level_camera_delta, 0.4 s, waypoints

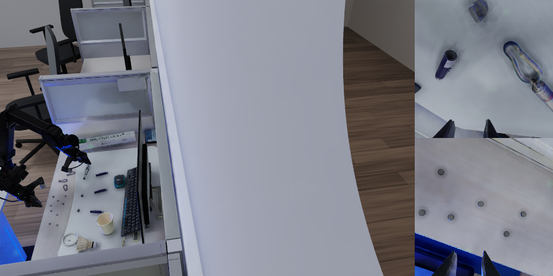R -794 1218 1091, 47 87 15, 54 -14 -83, 21. L -628 1180 1349, 52 84 17, -75 36 56, 24. Camera 1305, 0 60 80, 100 0 0

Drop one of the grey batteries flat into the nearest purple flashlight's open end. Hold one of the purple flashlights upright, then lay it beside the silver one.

R496516589478476537499 L548511479523549529499
